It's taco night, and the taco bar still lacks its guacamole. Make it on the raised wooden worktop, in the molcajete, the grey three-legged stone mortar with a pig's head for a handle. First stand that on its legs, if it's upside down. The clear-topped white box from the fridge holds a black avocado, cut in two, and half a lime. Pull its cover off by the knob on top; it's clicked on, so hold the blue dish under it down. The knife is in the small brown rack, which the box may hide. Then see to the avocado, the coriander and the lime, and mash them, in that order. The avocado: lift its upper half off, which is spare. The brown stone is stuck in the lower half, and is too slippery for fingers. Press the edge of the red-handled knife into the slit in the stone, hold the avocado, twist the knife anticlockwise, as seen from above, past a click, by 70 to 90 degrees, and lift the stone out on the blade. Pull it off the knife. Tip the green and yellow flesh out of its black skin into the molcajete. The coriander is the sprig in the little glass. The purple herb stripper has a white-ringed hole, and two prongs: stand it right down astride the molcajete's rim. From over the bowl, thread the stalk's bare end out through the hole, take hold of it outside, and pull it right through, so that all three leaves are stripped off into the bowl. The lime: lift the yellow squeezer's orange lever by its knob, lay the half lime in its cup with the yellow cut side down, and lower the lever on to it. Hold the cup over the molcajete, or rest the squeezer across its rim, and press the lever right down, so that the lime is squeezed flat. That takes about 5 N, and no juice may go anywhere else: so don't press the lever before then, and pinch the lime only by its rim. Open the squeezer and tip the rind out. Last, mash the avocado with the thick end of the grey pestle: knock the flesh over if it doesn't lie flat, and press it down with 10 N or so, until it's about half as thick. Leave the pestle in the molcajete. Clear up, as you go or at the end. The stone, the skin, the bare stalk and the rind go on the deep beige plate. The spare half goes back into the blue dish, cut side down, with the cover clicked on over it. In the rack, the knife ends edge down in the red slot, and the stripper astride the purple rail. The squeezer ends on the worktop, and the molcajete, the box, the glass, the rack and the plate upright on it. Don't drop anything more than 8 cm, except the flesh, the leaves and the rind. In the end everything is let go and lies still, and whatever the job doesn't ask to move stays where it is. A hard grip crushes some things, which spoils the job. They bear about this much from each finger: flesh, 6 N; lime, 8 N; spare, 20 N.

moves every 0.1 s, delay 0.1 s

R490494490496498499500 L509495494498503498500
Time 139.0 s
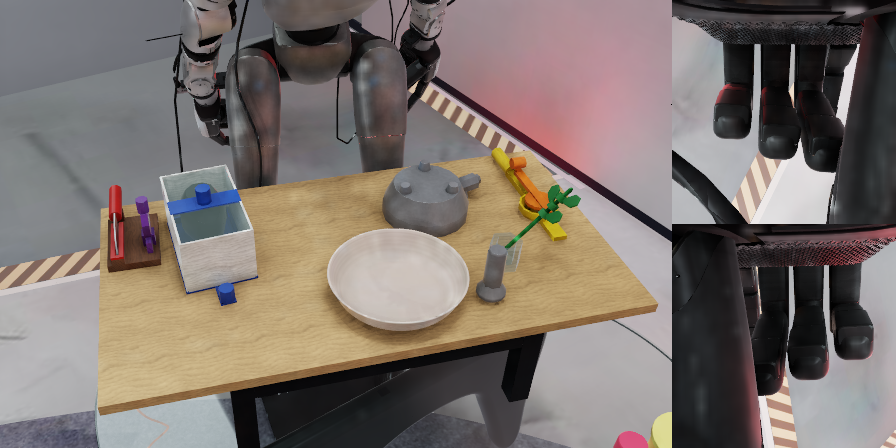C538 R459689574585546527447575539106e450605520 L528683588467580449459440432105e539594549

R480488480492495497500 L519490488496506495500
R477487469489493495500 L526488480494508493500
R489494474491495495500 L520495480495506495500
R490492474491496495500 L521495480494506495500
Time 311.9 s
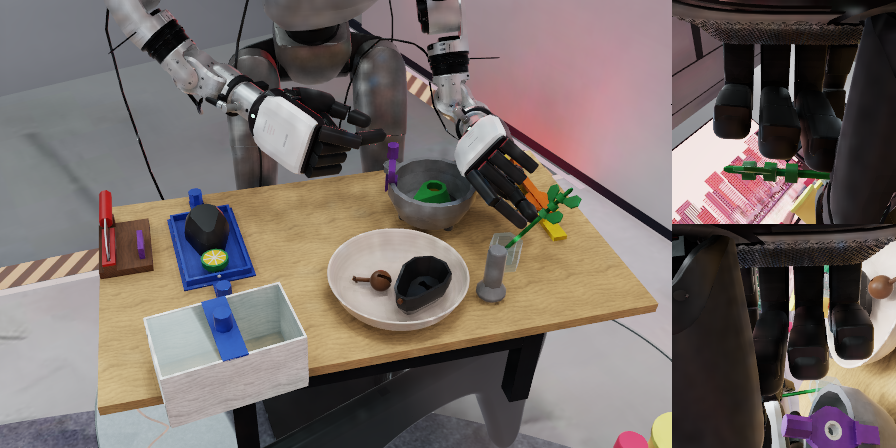C538 R513631476593513535535500406033e427593505 L569654457536572441548540578032e544610532

R503503516 L501498495
R502502514502498501500 L500496498
R501503513502497501500 L498495497
R501503513503497501500 L497495497
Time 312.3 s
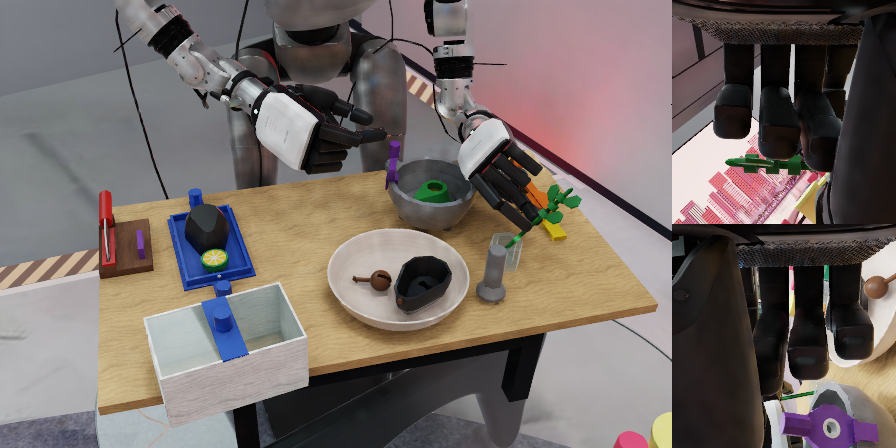C538 R513631477594514531532500405033e428592508 L570655456538572441547540579032e547611530

R501503513503498501500 L497495496
R501502510 L498496497
R501501506 L499497498
R500501502 L499497499
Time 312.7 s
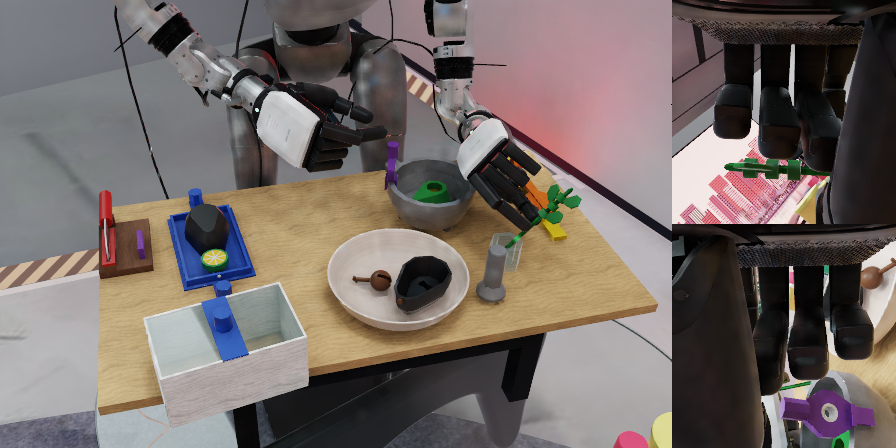C538 R514632480593514533533502406033e428592509 L570654456537571440548540578032e547611530

R500500501 L500498499
L500498499
hold
hold
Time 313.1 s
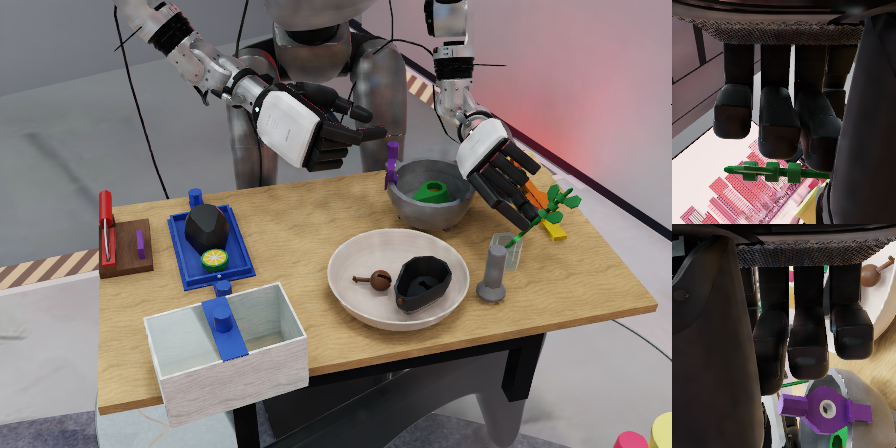C538 R513632480593514534534503406033e428592509 L569654455537570440548541577032e547611530

hold
L502501498
L503503496
L503503497
L505505498
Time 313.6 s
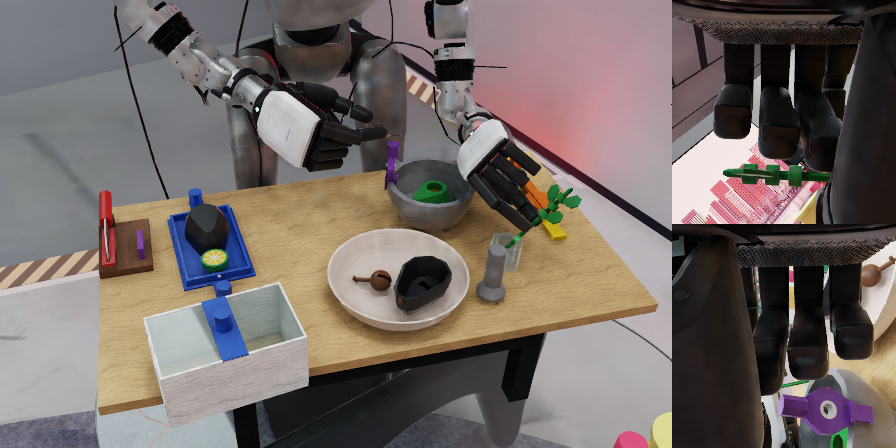C538 R514632480593514534534503406033e428592509 L569654454537570439549541577032e547611529

L505506497
L504506497
L503505499501500501464
L503503501501500501464e505499498
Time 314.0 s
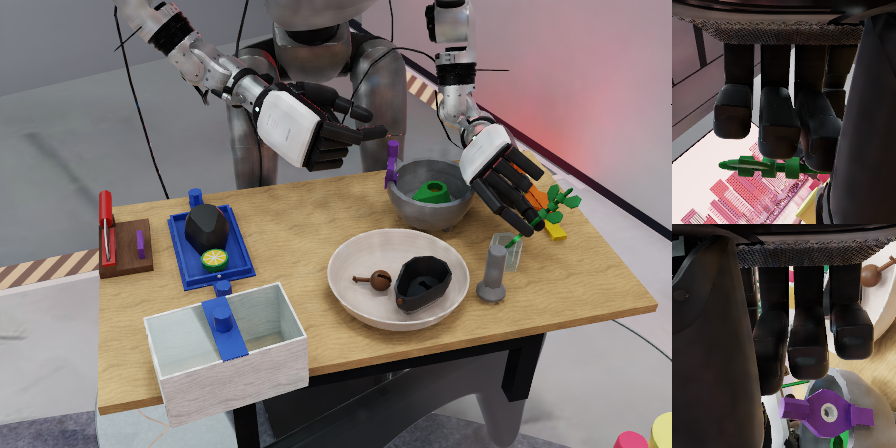C538 R514632480593514534534503406033e428592509 L570655453537570439549541577024e547612527

L502502501500500500490
L502502501
L503502502
L502502501
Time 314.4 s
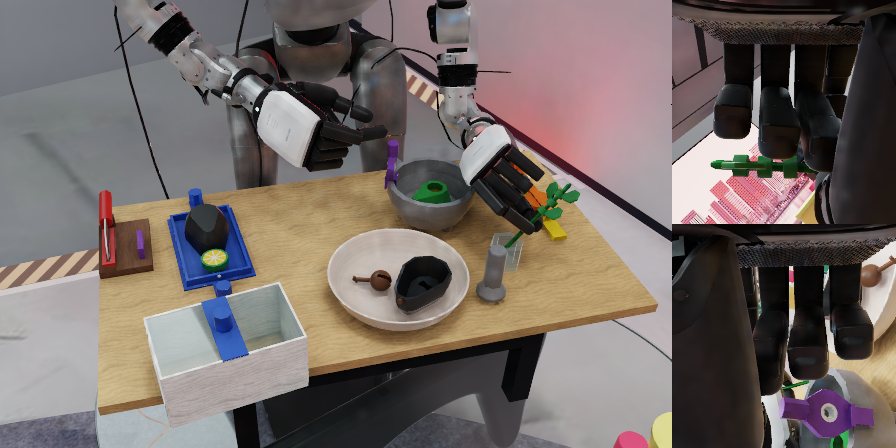C538 R514632480593514534533503406033e428592509 L570655453537569438549542576003e548612527

L502501501
L502501501
hold
hold
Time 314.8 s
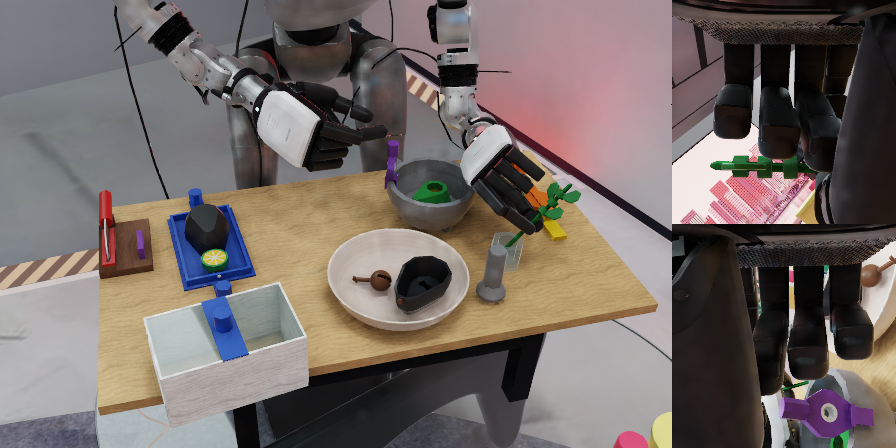C538 R514632480593514534533503406033e428592509 L571655453537570438549542577003e548612527

hold
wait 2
L501489501
L503478501
L503467499
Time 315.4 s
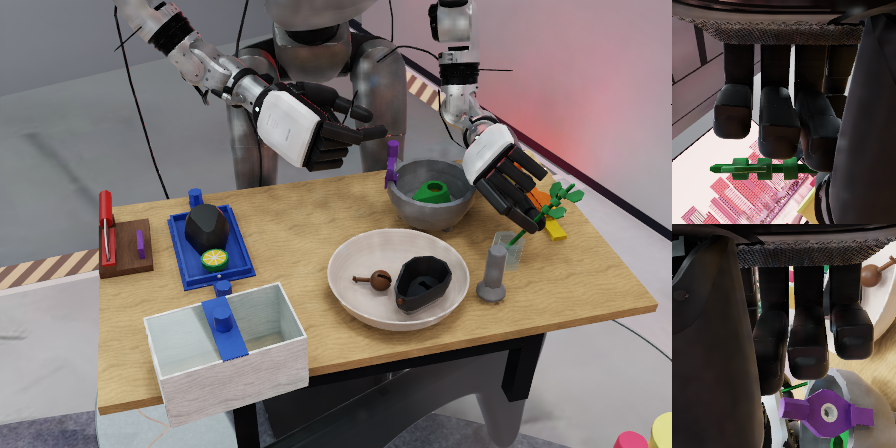C538 R514632480593514534533503406033e428592509 L572654454538571440548540578003e549611528

L500462495497501500500
L493465499497502507500
L487470504499504513500e517474519
L482479508500505519500e516473517
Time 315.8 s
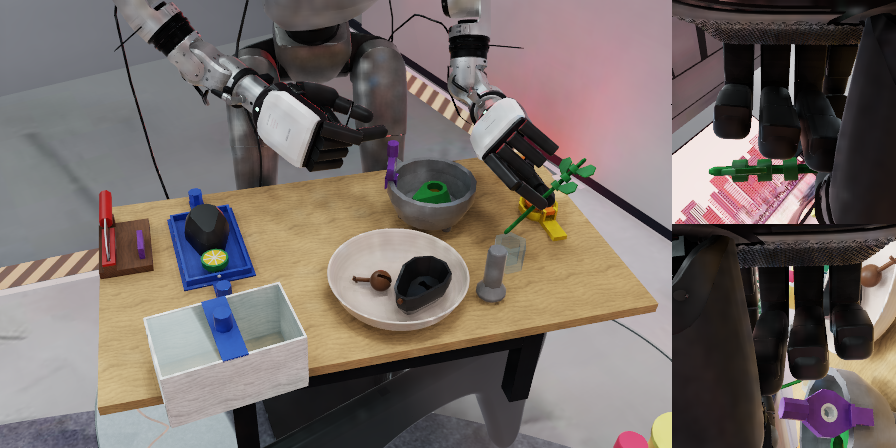C538 R514632480593514534533503406033e428592509 L573645456535573441547541578003e554603536

L481485510501504522500
L479491512501503523500
L478492513501505523500
L477493513501506522500
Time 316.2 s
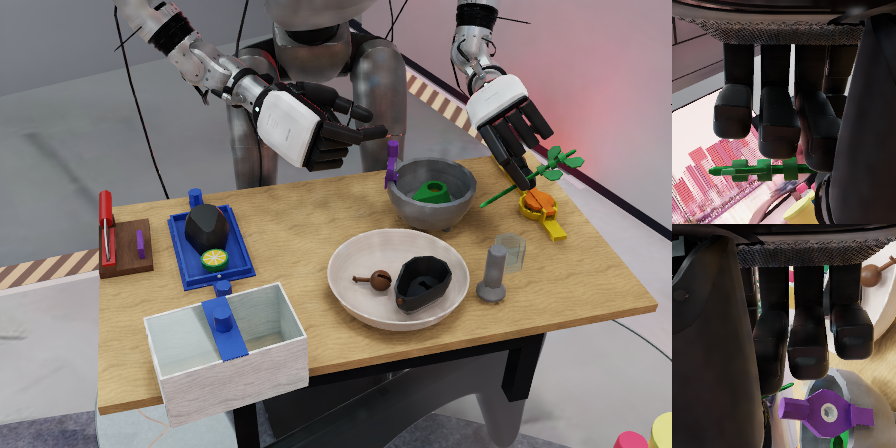C538 R514632480593514534533503406033e428592509 L566642462511582444538549579003e559593542

L477495515502506522500
L475497517502506522500
L474499519503506522500
L474503519503505518500
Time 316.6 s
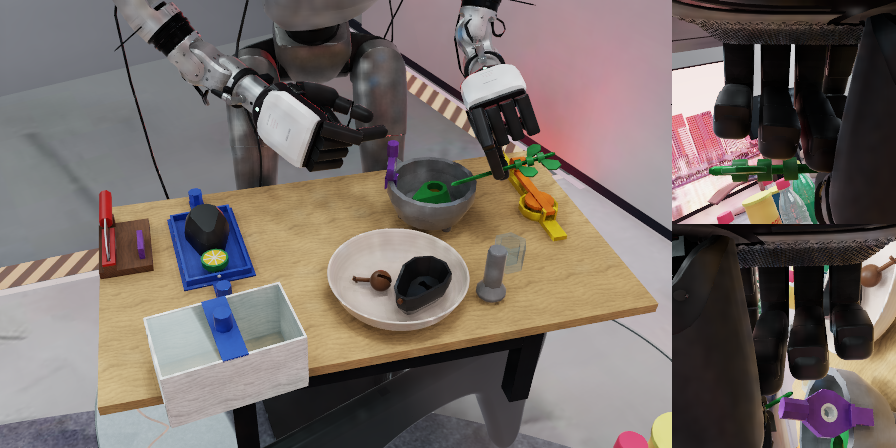C538 R514632480593514534533503406033e428592509 L558643470486585449530552580003e561587545

L476506516503505515500
L478507514502504512500
L483507513503503509500
L485503508501502505500
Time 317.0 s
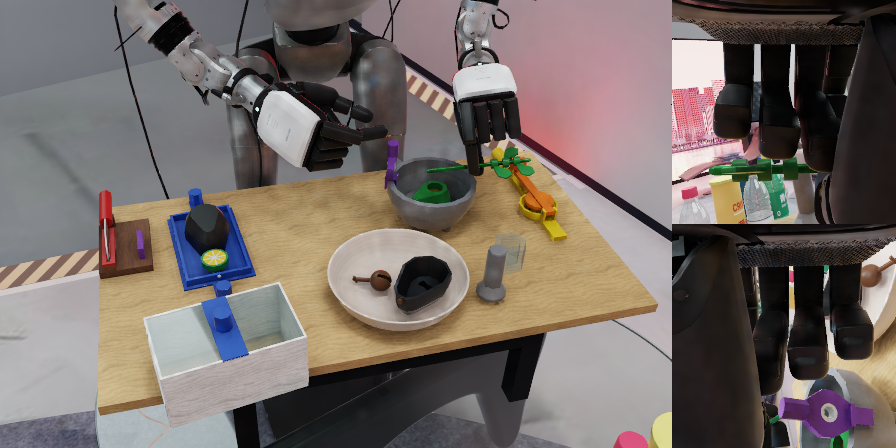C538 R514632480593514534533503406033e428592509 L551646475471584454526553581003e561585545

L486501505500501503500
L486500503
L489498501
L490498501
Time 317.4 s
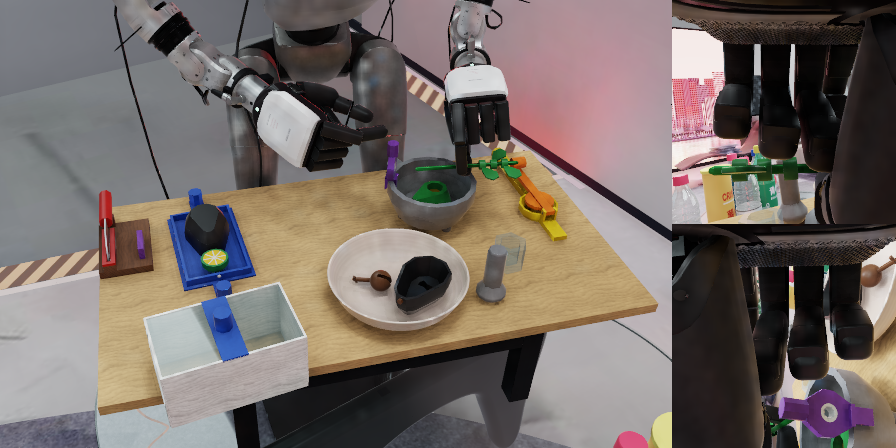C538 R514632480593514534533503406033e428592509 L548647476469584455524553582003e560586546

L490498500
L488498500
L487498500
L489497500
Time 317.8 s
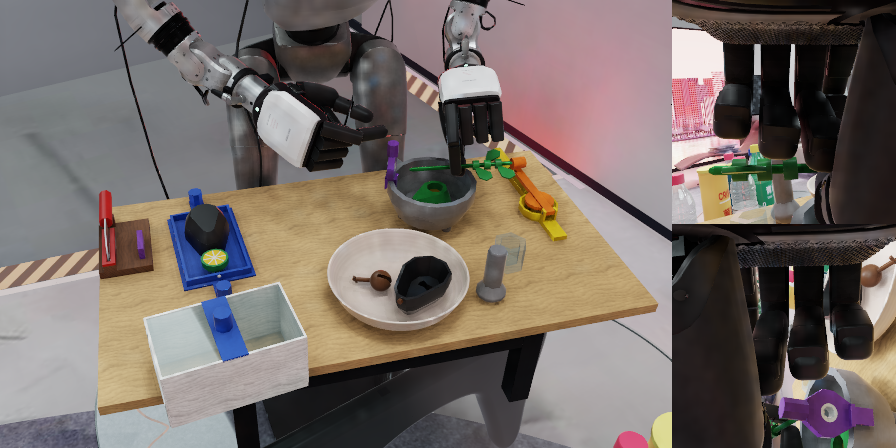C538 R514632480593514534533503406033e428592509 L546648477469584455524553582003e559586546

L491497499
L494496499
L495496499
L495496499
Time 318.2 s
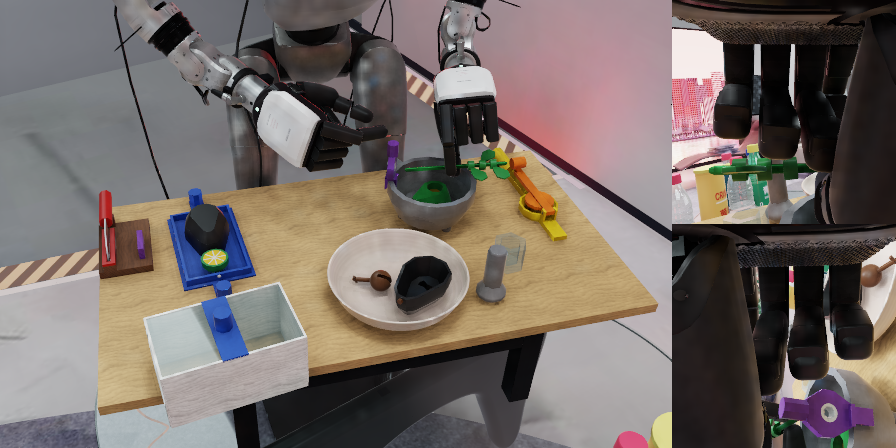C538 R514632480593514534533503406033e428592509 L545648477469584455524553582003e558587547

L495496499
L496497500
L498499500
hold
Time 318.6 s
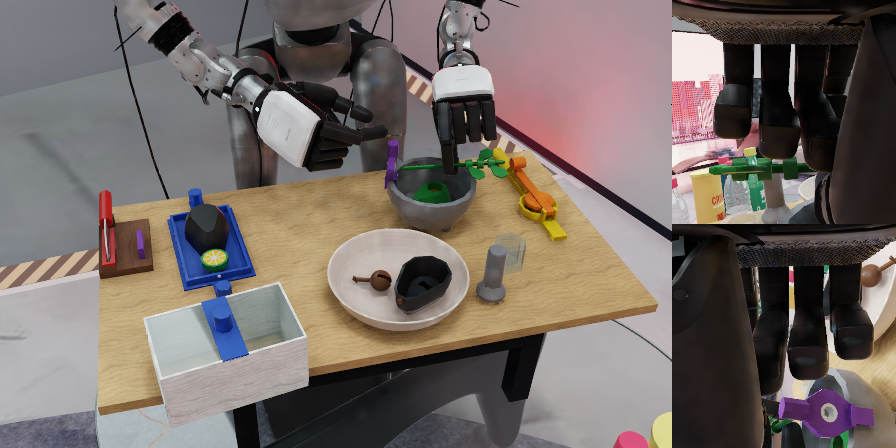C538 R514632480593514534533503406033e428592509 L544647476468583455525553581003e558587547

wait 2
L497500502500503500500
L495500503500506500500
L495500504500507500500
L498501503500504500500
hold
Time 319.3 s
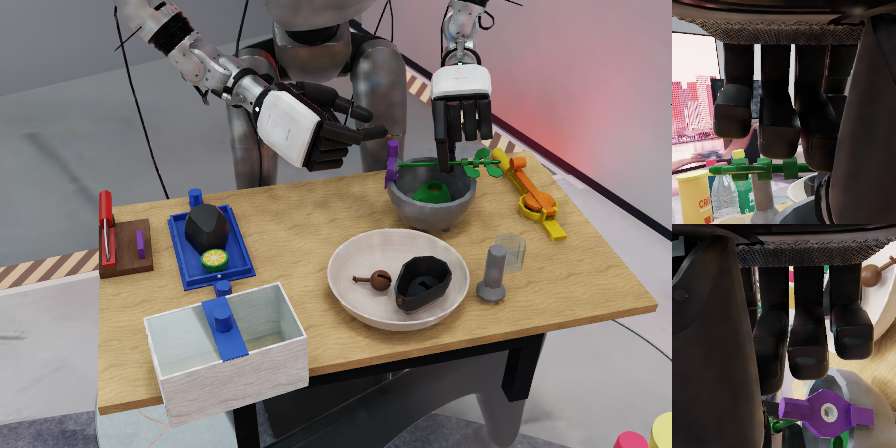C538 R514632480593514534533503406033e428592509 L542647477466583456529554579003e559586546

hold
hold
hold
L501502500
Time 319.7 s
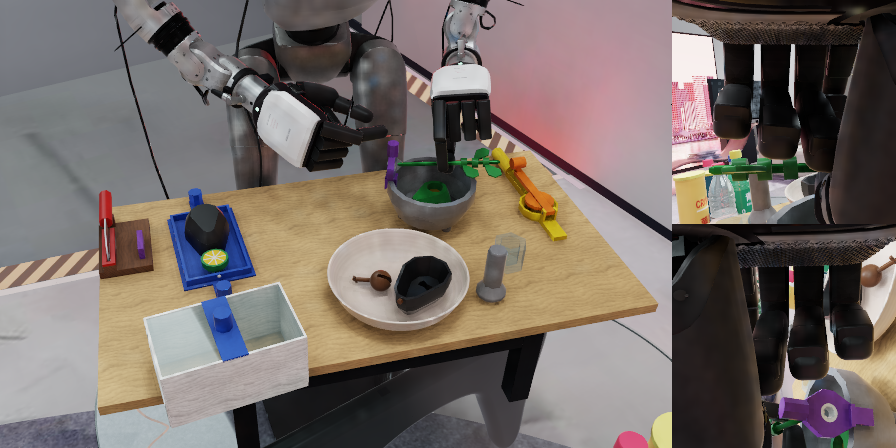C538 R514632480593514534533503406033e428592509 L542647477465583457530554579003e559586546

L501503500
L500503501
L500503502
L497502502
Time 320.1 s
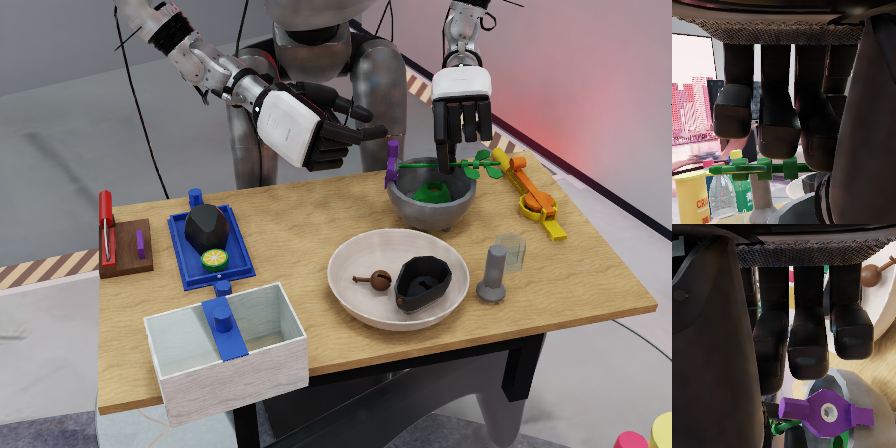C538 R514632480593514534533503406033e428592509 L543648478466583456530554579003e559587546

L495502501
L493501501
L494501501
L493502502
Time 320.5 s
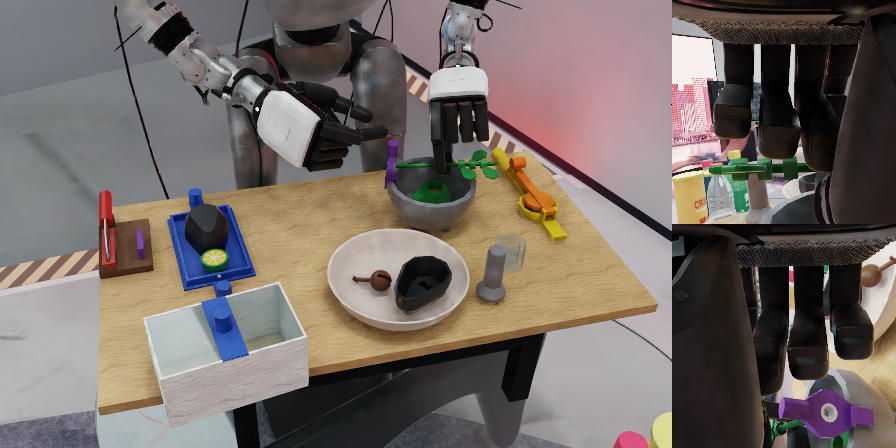C538 R514632480593514534533503406033e428592509 L541648478465583456530554578003e558587546

L492502502
L493502501
L493502501
L492501501
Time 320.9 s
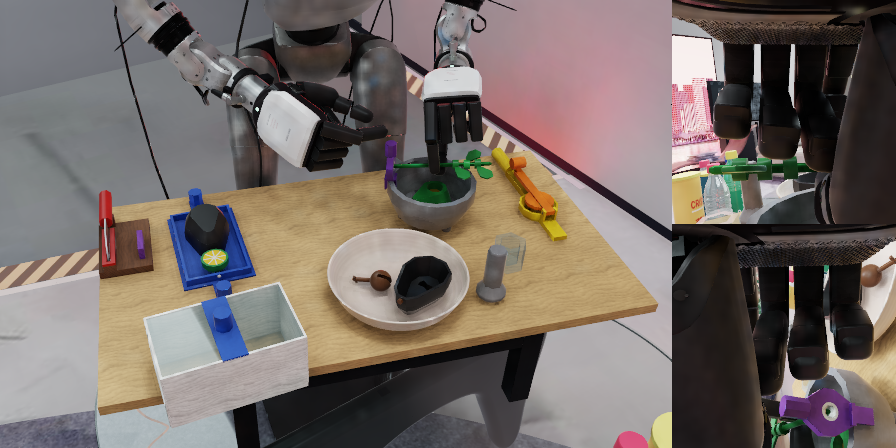C538 R514632480593514534533503406033e428592509 L539648478466583456530554578003e557588547

L493501501
L495501501
L497501501
hold
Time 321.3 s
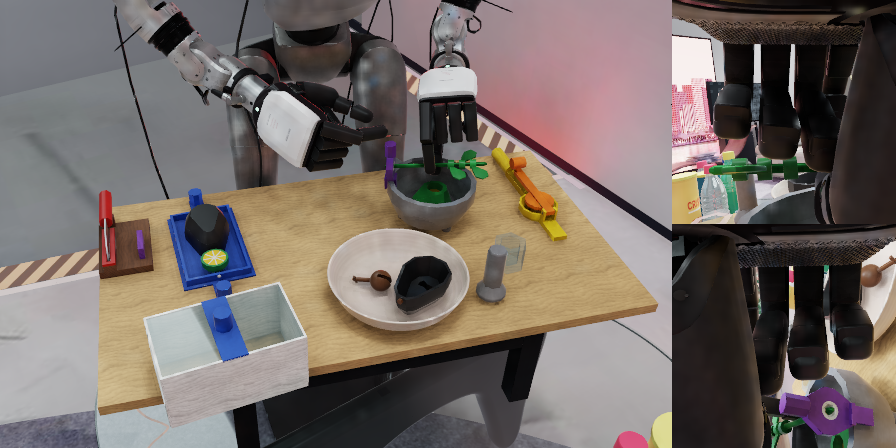C538 R514632480593514534533503406033e428592509 L538648478466583456530554578003e556588547

hold
hold
hold
hold
hold
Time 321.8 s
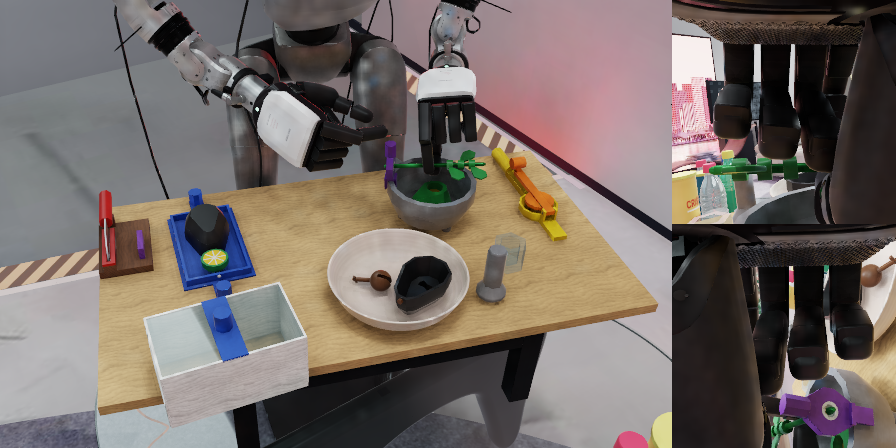C538 R514632480593514534533503406033e428592509 L537649478465583456530554579003e556588547

hold
L496501501
L491501501
L489501502
L489501502
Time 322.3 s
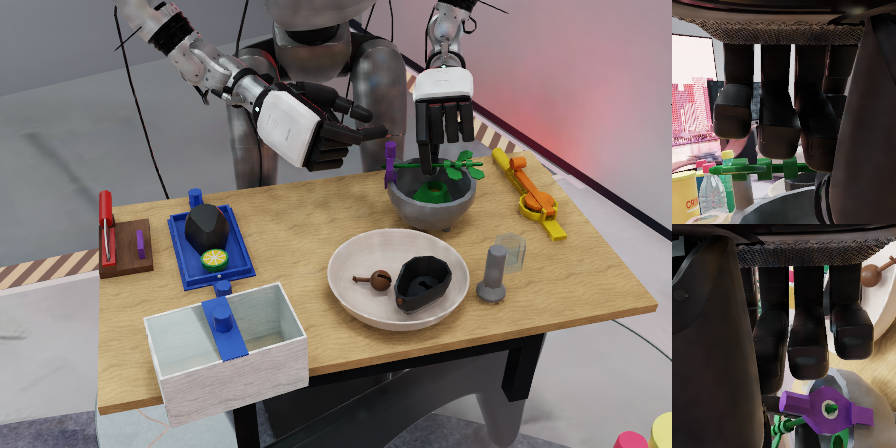C538 R514632480593514534533503406033e428592509 L536649478466583456530554579003e555589547

L491501502
L491501502
L491501502
L490502502
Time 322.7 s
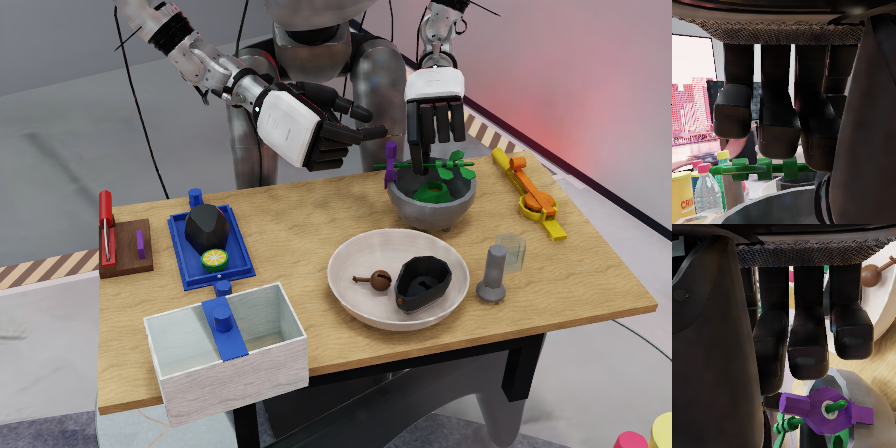C538 R514632480593514534533503406033e428592509 L532649479466583456530554579003e553589548

L493502502
L495501502
L498501501
hold
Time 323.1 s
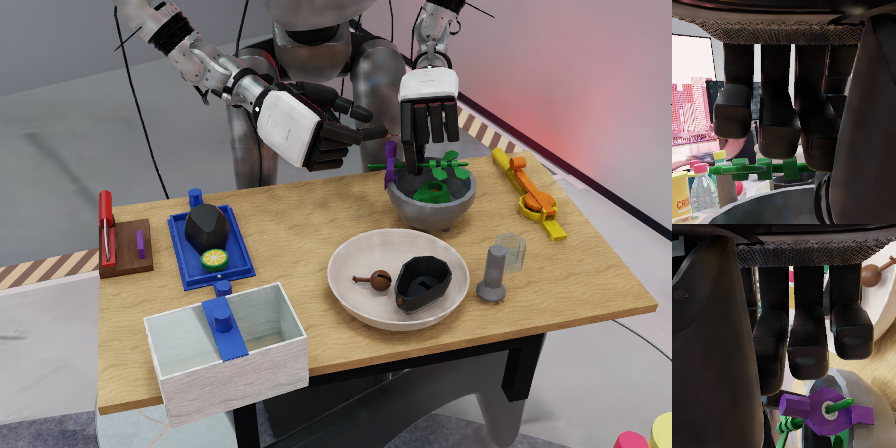C538 R514632480593514534533503406033e428592509 L531649479466583456530554579003e552590548

hold
L498501501
hold
hold
hold
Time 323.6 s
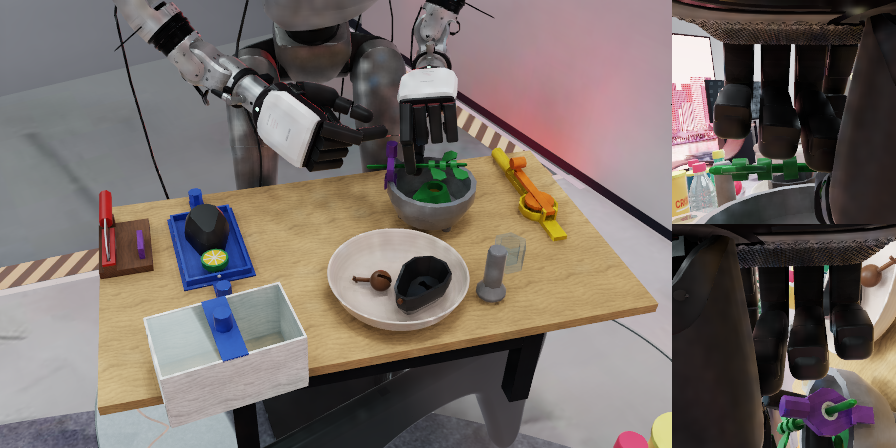C538 R514632480593514534533503406033e429592509 L531649479466583456530554579003e552590548

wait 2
R498508500501507501500
R496516500502514501500
R495522502503518502500
R495523505503517502500
R496522505503517502500
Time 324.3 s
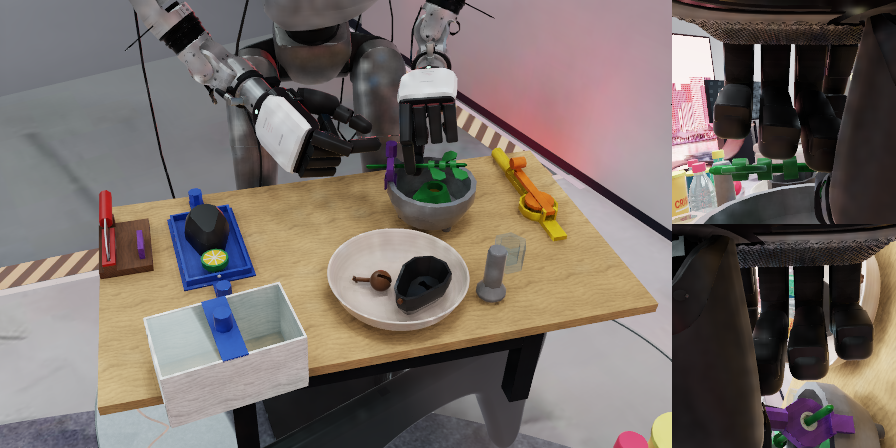C538 R512638479598515514513506401033e434594516 L531649479466583456530554579003e552590548

R496522505503518502500
R500522506503515501500
R503520506503511501500
R504515508502505500500
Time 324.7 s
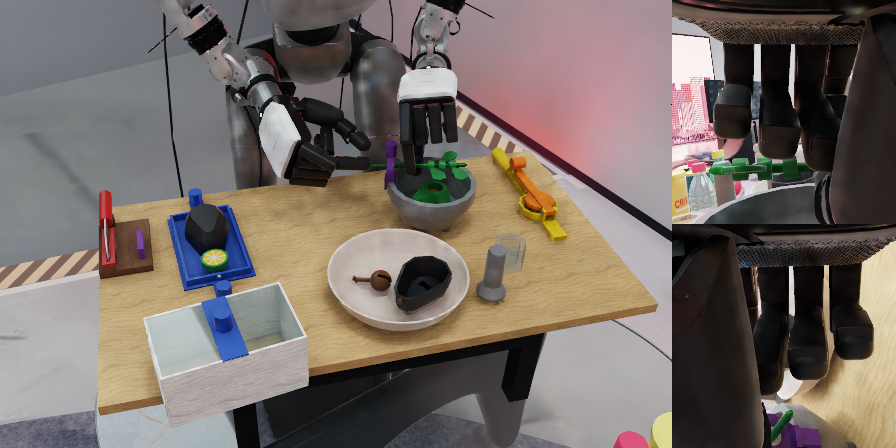C538 R510644478599516495493508401033e441597521 L531649479466583456530554579003e552590548

R506511507502501500495
R508509507501499500495
R509508505
R509508506
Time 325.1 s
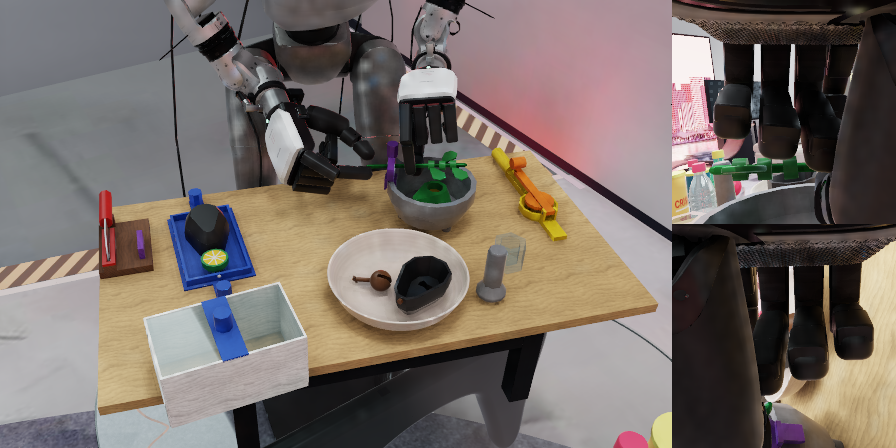C538 R512648478598516490489509401033e444600521 L531649479466583456530554579003e552590548

R509507506
R510506506
R509505506
R507503506501498500471
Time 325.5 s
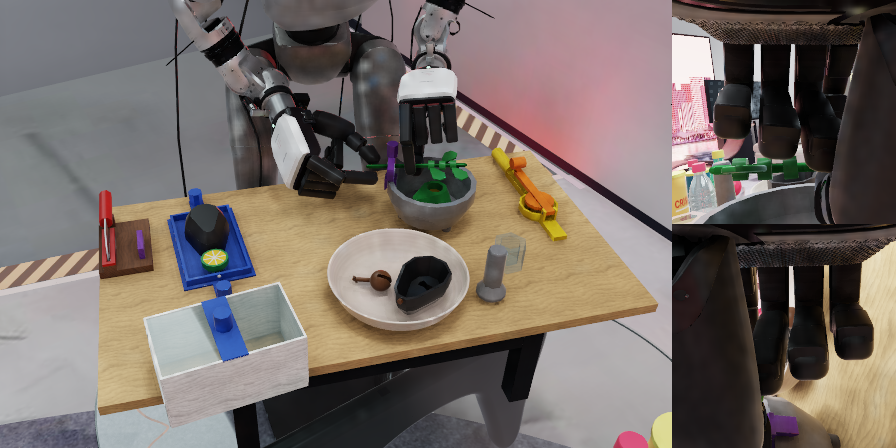C538 R514650478598516490489509401033e446602521 L531649479466583456530554579003e552590548

R505502507501498500471
R503501505501498500495
R502500503
R502500503
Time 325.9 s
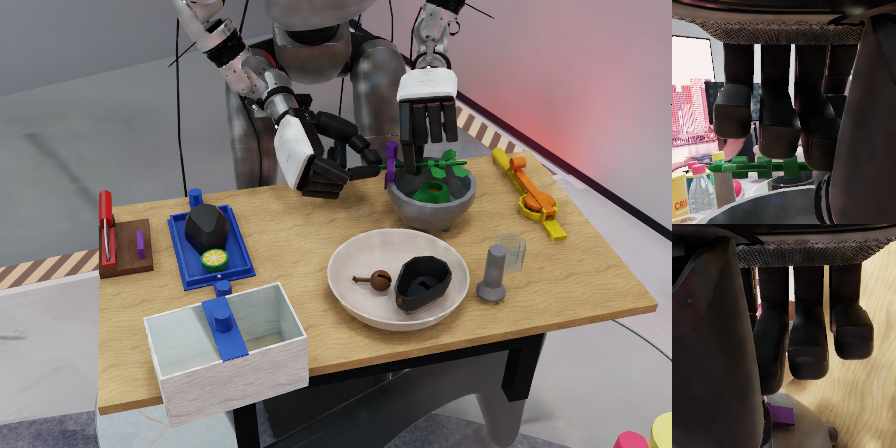C538 R515650479598517491490509401005e447602521 L531649479466583456530554578003e552590548

R502501503
R502501503
R501500503
R501500503
R501500502
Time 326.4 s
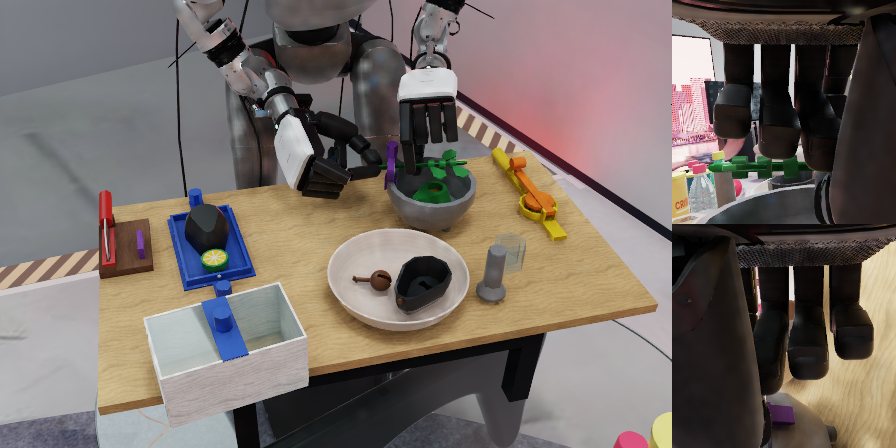C538 R515650479598517491490510401005e447602521 L531649479466583456530554579003e552590548

R501500502
R501500502
R501500502
hold
L500500500500500500530
L500500500500500500530
L500499500500500500519
L501499500500500500507
R499500498 L501500499500500500505
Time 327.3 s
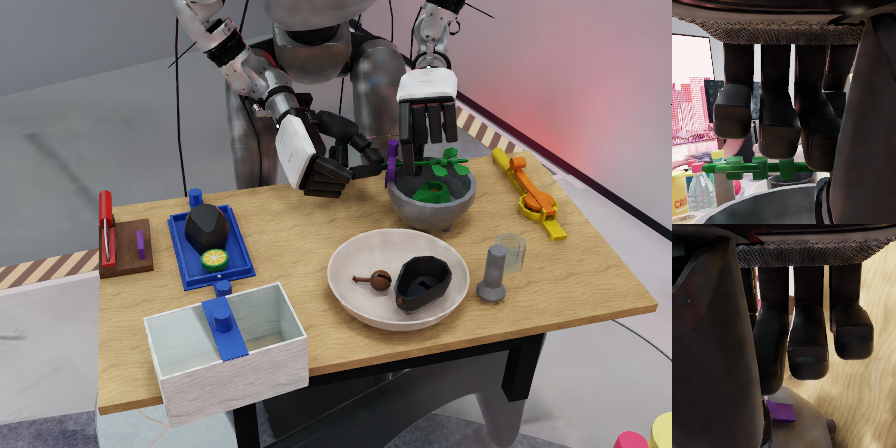C538 R515650480598516493491510401005e447602521 L531650479466583457530554579021e552590548

R499500498 L501499499500500500505
L500499499500500500505
R495500499 L506488504500499500505
R491500500500501501500 L513478510500499500505
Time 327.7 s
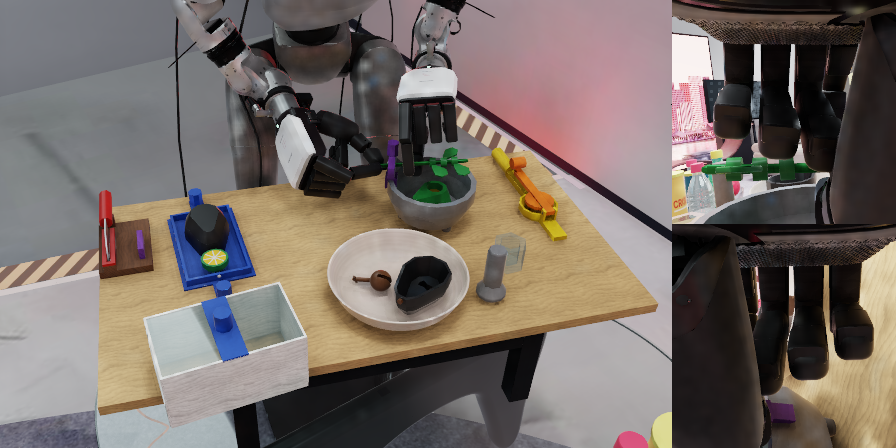C538 R515650480598516493491510401004e446602521 L530649479465583457530553579021e553589548

R490500500500501502500 L523472504501498497505
R490500499 L531471492501496494500
R493499498 L526479488500496495500
R493500498 L528484484502495493500
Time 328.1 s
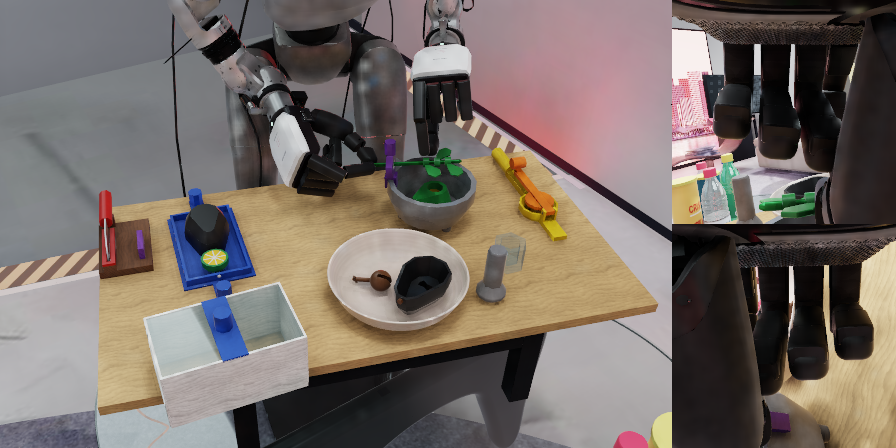C538 R512650480598518493491510401004e445601521 L538640481470586459532549581021e557579549

R492500498501501501500 L533487480503494491500
R492500498 L534487479504495490500
R491500499501502502500 L529504482503495492500
R491500499 L524522486502496494500
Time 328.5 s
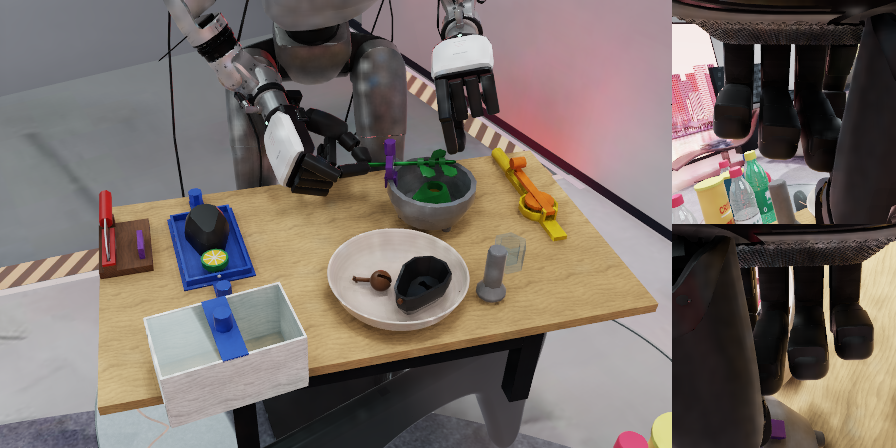C538 R511650481598519493491510401004e444600521 L546637476478590462532543584021e561576548

R492500499 L518526491501497496500
R492500498500500502500 L510526500503498498500
R491500499 L505522502
R489500499 L503519501
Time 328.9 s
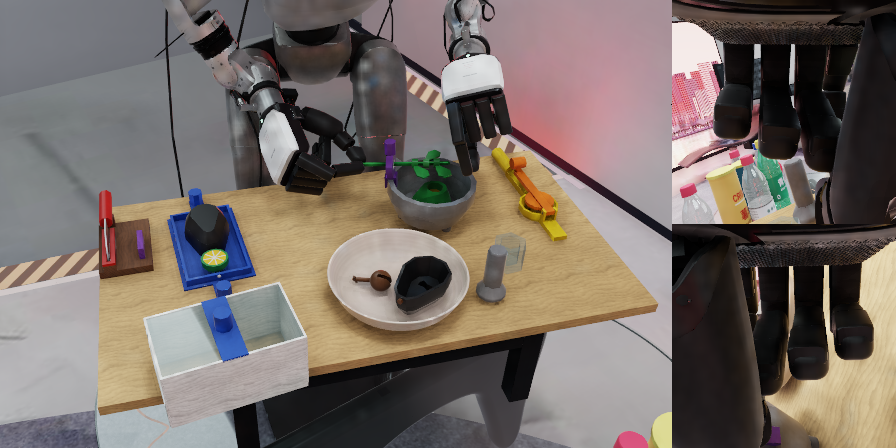C538 R508650481597521493491510401004e442598521 L550645473483591463532541586021e561582546

R489500499500501502500 L503516501
R484500499 L503510501
R479500500 L503504500
R477500499 L503501499
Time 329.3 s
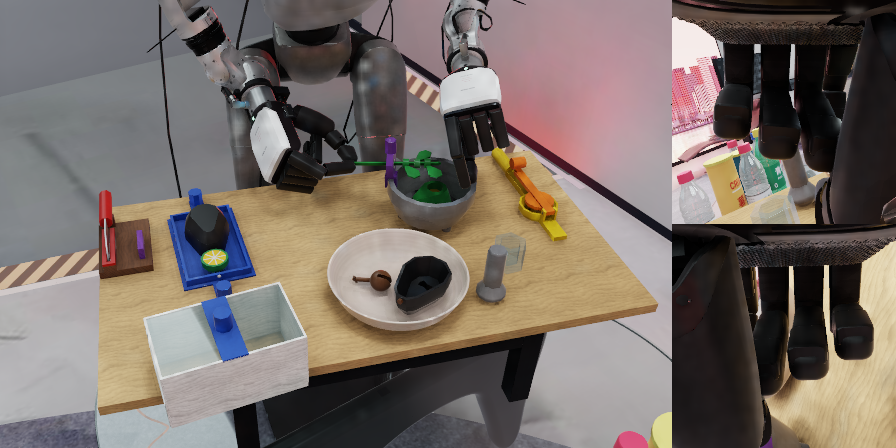C538 R505650481597523493491510401004e440596521 L550649474483592464532540586021e560585546

R475501500 L503501499
R475501500501502501500 L503501499
R474501500 L503501499
R473502499 L504501499
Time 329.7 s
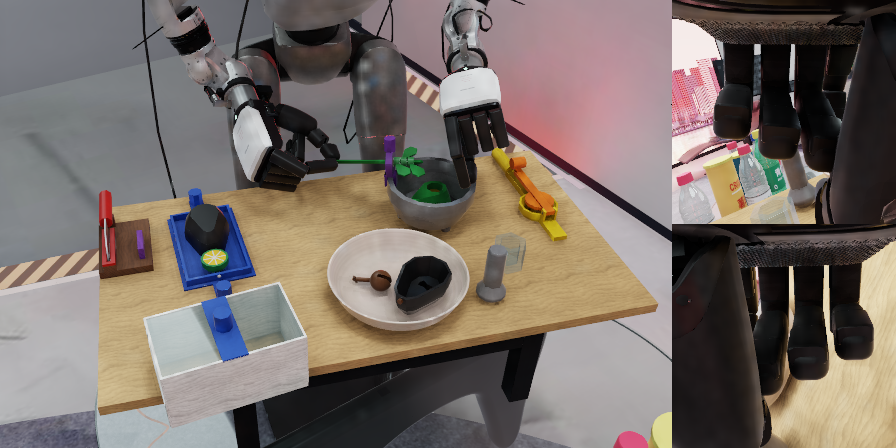C538 R497650483597523494492510401004e437595518 L550649473483591463532541586021e560586546

R472502499 L503501500
R472503499500502503500 L505501500
R474503499500502503500 L505501500
R478503499500502503500
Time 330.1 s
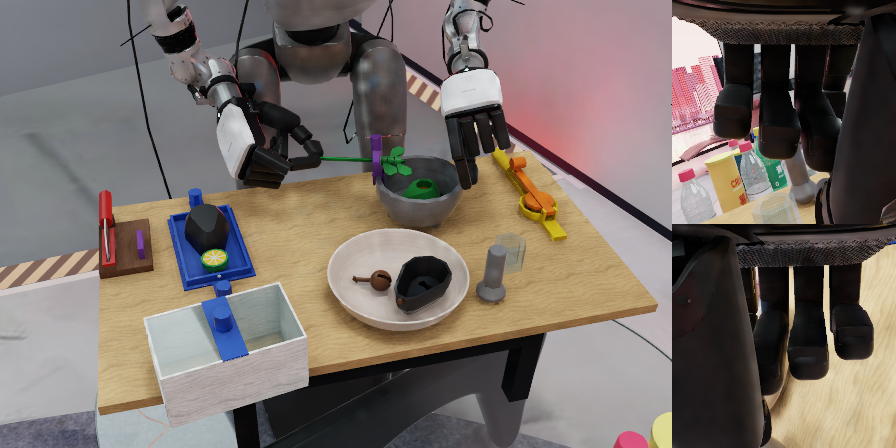C538 R491649484597522495493511401004e435594517 L551650474483592464531540586021e560586546

R484502498500503502500 L498498499
R486502497500503502500 L498498499
R486503498500502502500 L499498499
R485503499 L499498499
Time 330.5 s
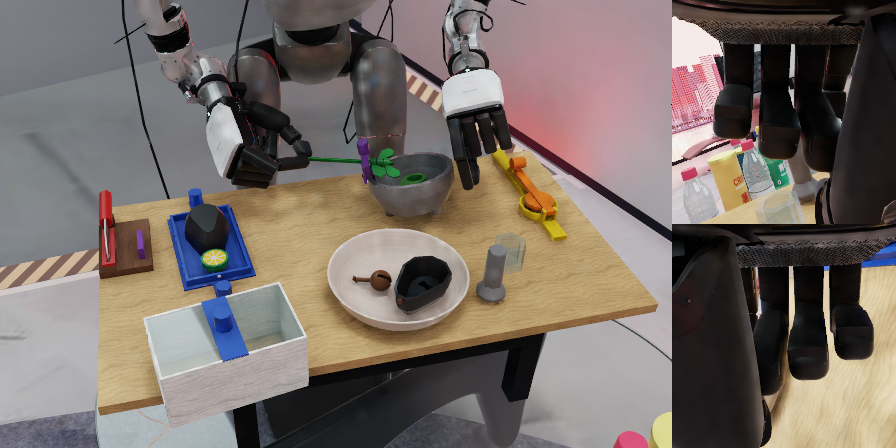C538 R488650484597523494491511401005e434594516 L551650474484592464531539587021e560586546

R485502499 L499498499
R485502497 L499498499
R488503497500502503500 L499499500
R490503497500502503500
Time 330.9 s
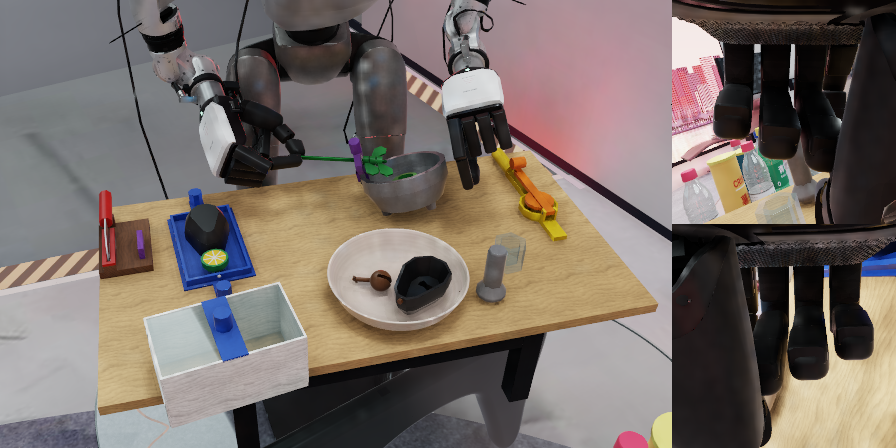C538 R485649484597522494492511401005e433593515 L551650473484592464531540586021e560586546

R492503496500502503500
R492503496500502503500
R492503497500502503500
R493503497
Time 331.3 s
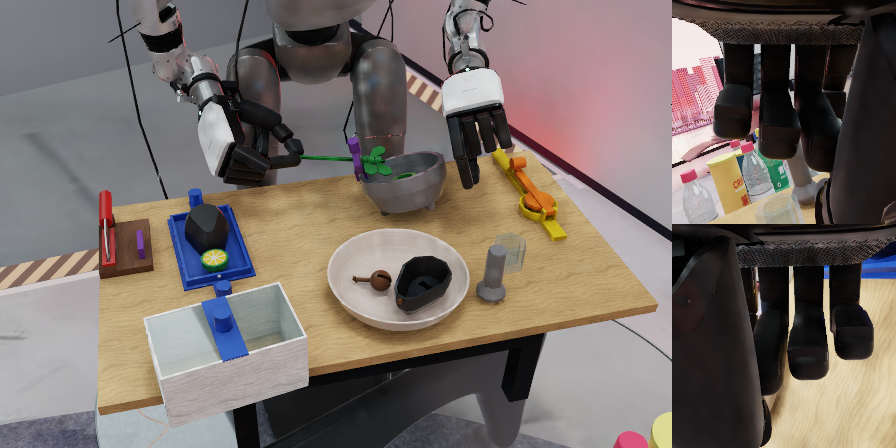C538 R485649484597523494492511401005e433593515 L551649473484592463531540586021e560586546

R494504497
R495503498
R496503499
R497502500
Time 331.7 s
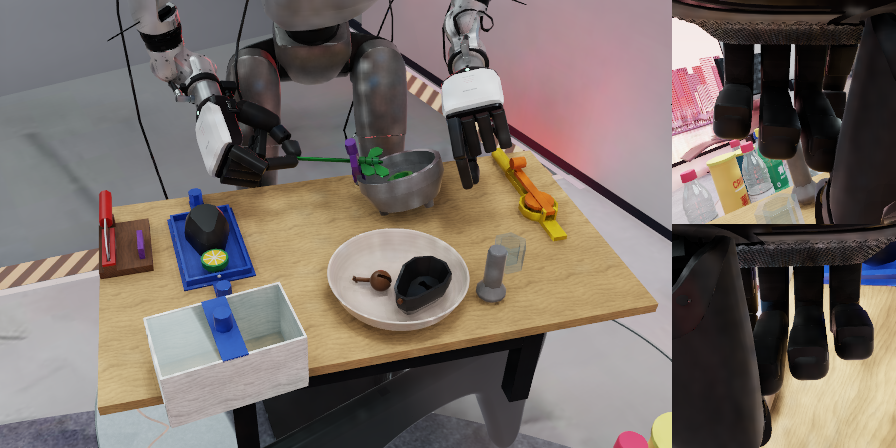C538 R483650484597524493491511401005e433593515 L551649473484592463531540586021e560586546

R498501500
hold
hold
hold
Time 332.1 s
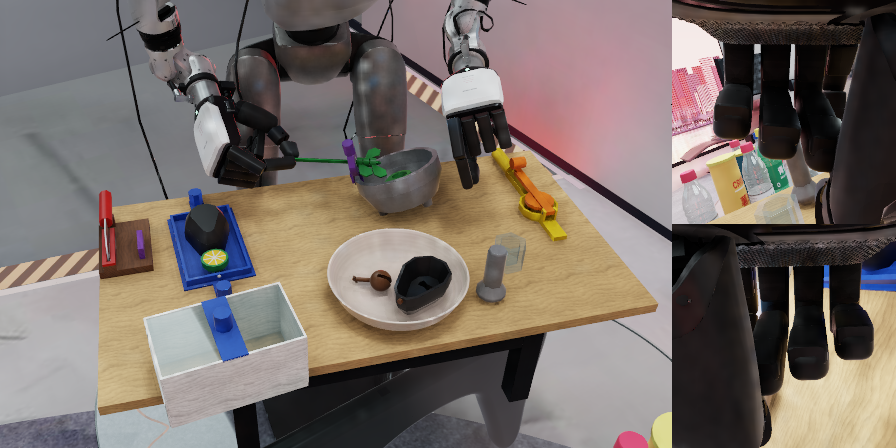C538 R483650484597525493490511401005e433593515 L551649473484592463531540586022e560586546

hold
R503500498500499500500
R505500497500498500500
R506500495500497500500
R506499495
R508499495500498499500
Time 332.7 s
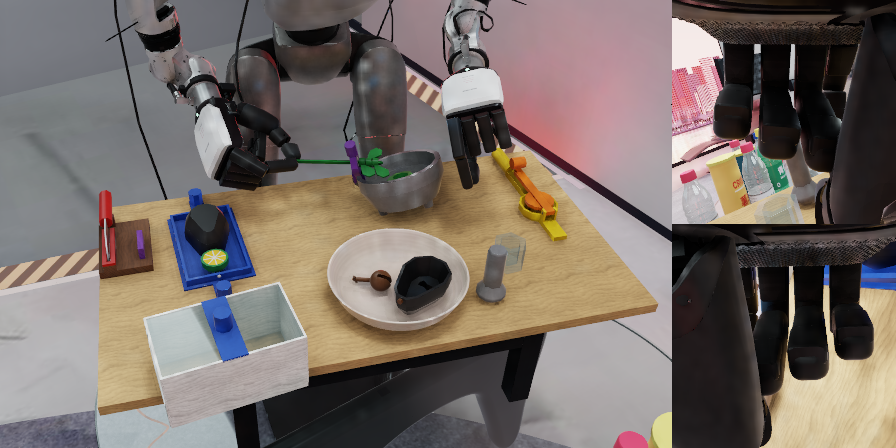C538 R484650482597526495492511401005e432592514 L551649473484592463531540586022e560586546

R509499495500498499500
R509499496500497499500
R510498495500497498500
R510498495500496498500
